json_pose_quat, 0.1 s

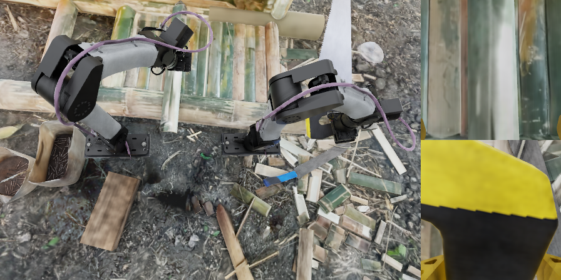R 28 -514 235, 6 -28 -96, -99 -10 -4, 53. L 283 49 235, 48 -5 -88, -7 -100 1, 86. Camera -210 2 988, 26 -10 -96, -4 -99 9
{"right": {"position": [0.028, -0.514, 0.235], "rotation": [0.082, 0.731, -0.667, 0.119], "gripper": 0.053}, "left": {"position": [0.283, 0.049, 0.235], "rotation": [0.016, 0.968, -0.034, 0.249], "gripper": 0.086}}

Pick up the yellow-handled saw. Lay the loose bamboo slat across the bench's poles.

{"right": {"position": [0.080, -0.480, 0.197], "rotation": [0.026, 0.740, -0.671, 0.042], "gripper": 0.012}, "left": {"position": [0.282, 0.048, 0.235], "rotation": [0.016, 0.968, -0.035, 0.249]}}
